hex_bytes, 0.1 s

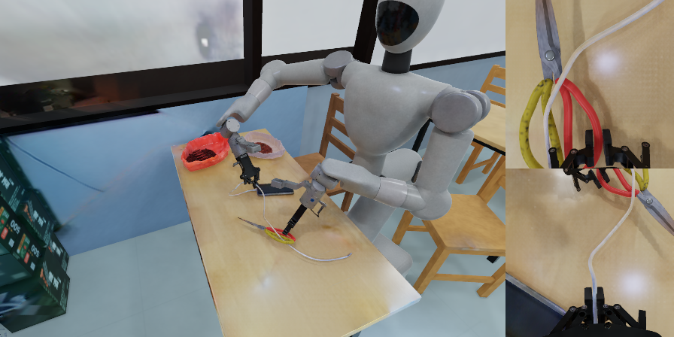R 12 704 852, 43 71 -56, -79 0 -61, 4. L 124 771 666, -46 87 -16, 43 38 82, 10. Camera 799, 0 59 81, 100 0 0

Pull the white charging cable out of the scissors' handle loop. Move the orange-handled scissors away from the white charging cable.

7A18317B27E680281EFFF7AB78082F86F7DC7A4FFF
